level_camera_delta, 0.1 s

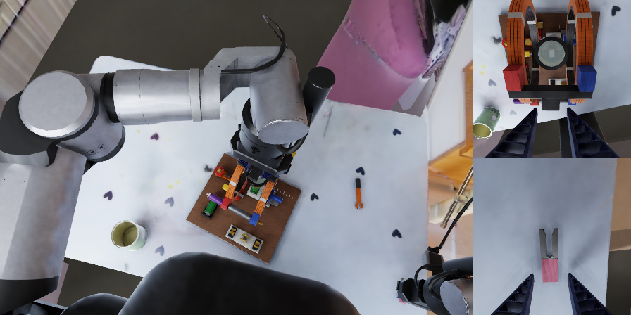R 451 896 -48, 0 100 0, 95 0 -32, 38. L 43 631 219, -2 100 -1, 89 1 -46, 34. Camera 915, 0 93 37, 100 0 0

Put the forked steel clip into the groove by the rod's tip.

R500505501500500500500 L499494500500500500501
